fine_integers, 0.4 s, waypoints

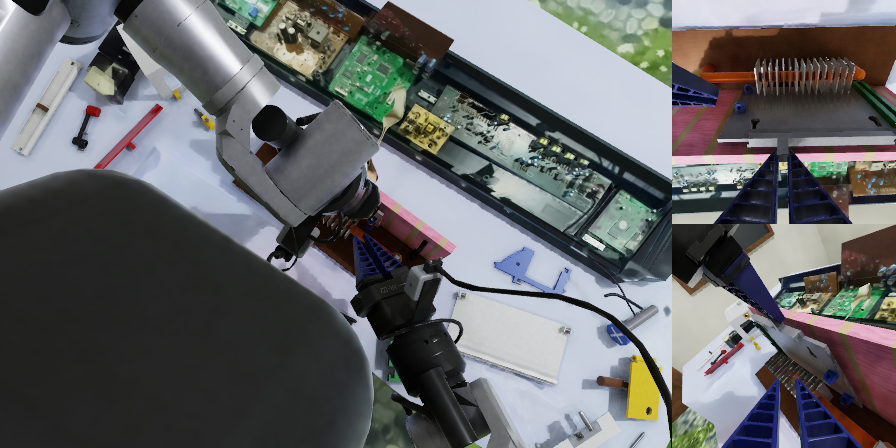R 275 -35 147, 53 82 -20, 68 -55 -47, 16. L 326 26 177, 18 -1 -98, 8 100 0, 10. Camera 145 -71 989, 15 10 -98, 54 -84 0
27463,-3525,14748,-18737,-4745,-11479,1603,32555,2614,17673,1256,29592,-87,994

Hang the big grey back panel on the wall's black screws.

27466,-3525,14757,-18732,-4729,-11486,1712,33044,2548,17660,1265,29566,-106,0
